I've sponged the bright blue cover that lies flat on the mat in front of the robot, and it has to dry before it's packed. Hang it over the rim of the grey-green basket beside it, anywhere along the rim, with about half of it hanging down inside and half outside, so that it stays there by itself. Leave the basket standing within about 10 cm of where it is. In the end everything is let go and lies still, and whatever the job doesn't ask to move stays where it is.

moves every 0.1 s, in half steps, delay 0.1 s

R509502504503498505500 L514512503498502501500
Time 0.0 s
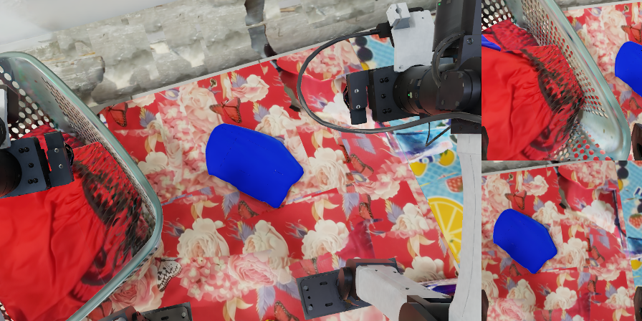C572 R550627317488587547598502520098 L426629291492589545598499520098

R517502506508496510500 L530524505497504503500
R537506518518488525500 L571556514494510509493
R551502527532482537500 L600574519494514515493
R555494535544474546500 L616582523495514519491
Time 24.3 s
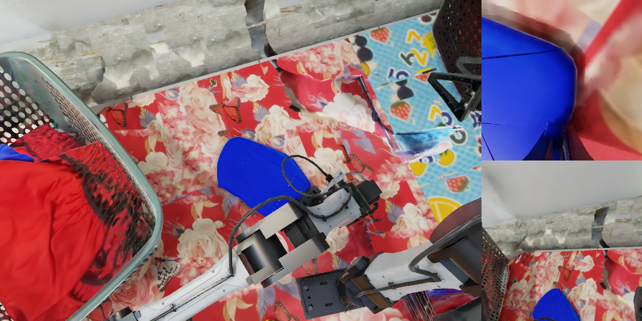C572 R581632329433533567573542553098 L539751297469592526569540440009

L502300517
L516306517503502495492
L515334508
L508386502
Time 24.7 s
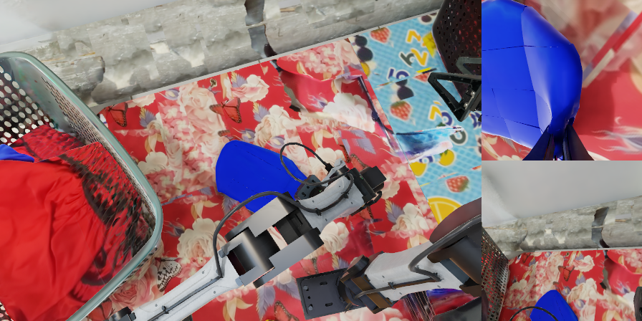C572 R581632329433533567573542553098 L537733300469592525570540441009

L504418499
L508428502
L513428505
L515428506503502495492
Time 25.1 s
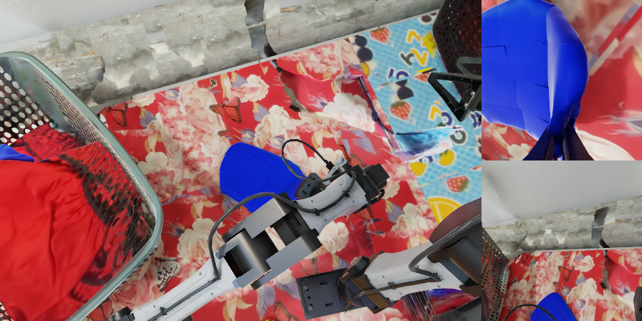C572 R581632329433533567573542553098 L536730299467591523569541440009

L517430506503502495492
L515440506504500493492
L512462503
L502488499
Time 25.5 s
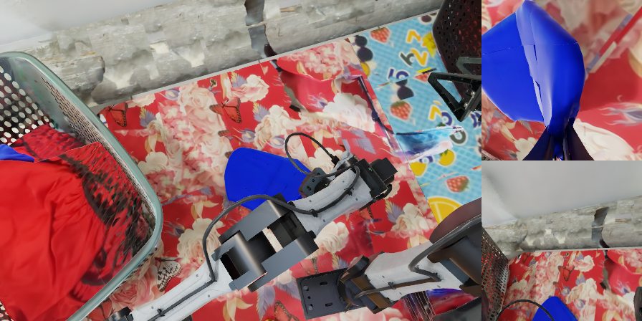C572 R581632329433533567573542553098 L538722300469592525570540440009

L499508496
L499512496
L499512496
L499512496
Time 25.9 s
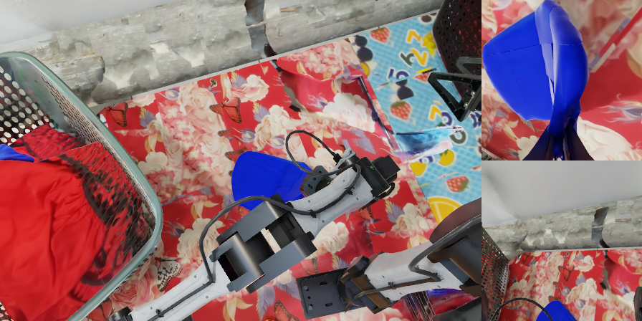C572 R581632329433533567573542553098 L538720300470592525570539440009

L499512496
L499512498
L499512498
L499512498
L499512498
L499512498
L499510498
L499510498
L499510498
L499510498
L499510498
L498506500
hold
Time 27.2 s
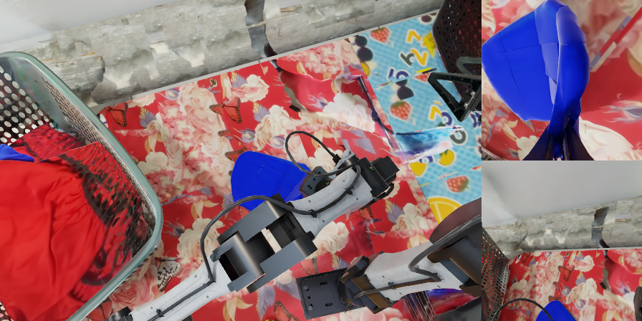C572 R581632329433533567573542553098 L538721300469592525570540440009

hold
hold
L490494506500498498492
L481488512499496496492
L449464528499488487492
